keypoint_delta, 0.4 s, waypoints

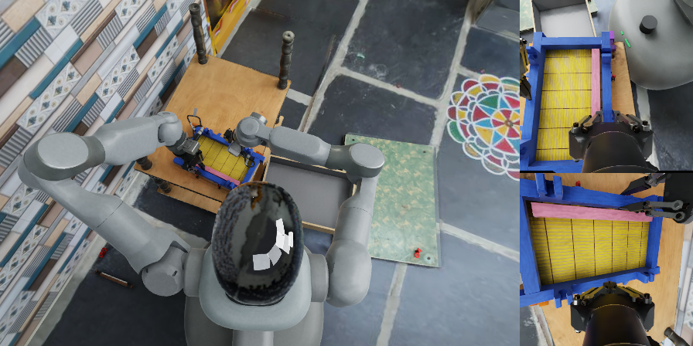R -104 1119 566, -31 89 32, -82 -42 39, 0. L -205 1127 438, 23 97 -11, -44 0 -90, 20. Camera 1533, 2 93 36, 100 -2 0

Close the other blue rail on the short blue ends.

R513470500500500499500500499 L499500501494500489505499510
